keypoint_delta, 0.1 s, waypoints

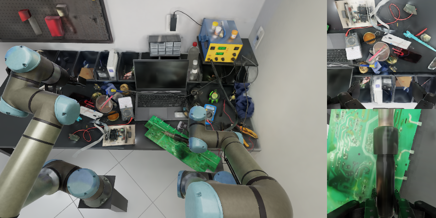R 177 997 422, 5 100 -2, 40 0 92, 28. L -390 628 540, 0 88 47, -100 -1 1, 87. Camera 1046, 1 84 55, 100 -1 0

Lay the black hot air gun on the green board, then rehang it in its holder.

R500492503512500523489500472
